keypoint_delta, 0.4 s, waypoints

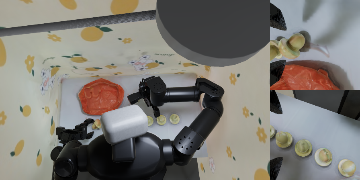R 92 1197 235, 11 90 -43, -43 43 79, 92. L -289 1305 164, 35 87 35, 8 -39 92, 66. Camera 1377, -1 95 30, 100 1 0

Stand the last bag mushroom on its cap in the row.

R500500500498502504502498497 L473519474476490520557471527
